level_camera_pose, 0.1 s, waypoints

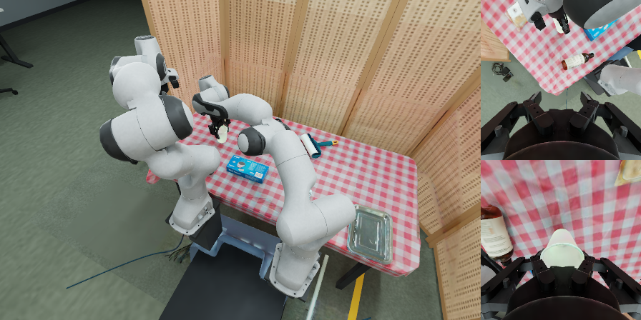R -102 925 994, 21 96 -17, 65 -1 76, 66. L -347 691 896, 0 100 -1, 42 -1 -91, 85. Camera 1030, 0 76 65, 100 0 0
R474731499521596483565499576066 L413673474500600499542499409085

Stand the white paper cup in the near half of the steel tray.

R475730498521596482565500576066 L413673474500600499541499409085
